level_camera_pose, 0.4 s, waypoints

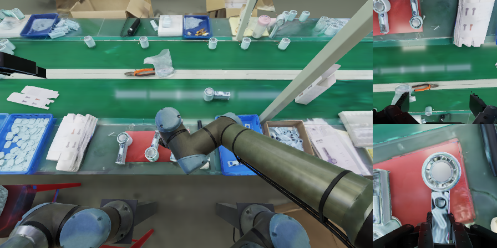R -53 687 194, 0 100 0, 97 0 -24, 24. L -406 286 281, 3 87 49, -100 -1 6, 88. Camera 760, 0 90 43, 100 0 0
R487672299500600500597500476024 L399571320503587549400499506088

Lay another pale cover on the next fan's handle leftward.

R487673299500600500597500477000
